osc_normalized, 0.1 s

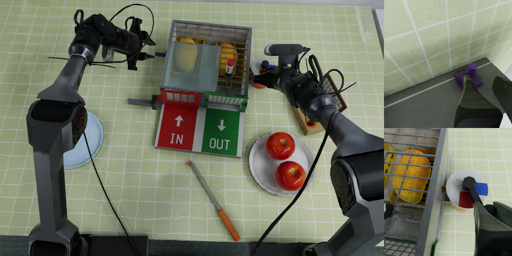R 472 -212 106, 64 4 -76, 5 -100 -1, 17. L 566 149 74, 34 -49 -80, 90 -9 43, 31. Camera -6 0 850, 38 2 -92, 4 -100 0

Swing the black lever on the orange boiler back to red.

[0.000, 0.019, -0.004, 0.000, 0.000, 0.000, 0.98, 0.000, -0.003, 0.001, 0.000, 0.000, 0.000, 0.36]
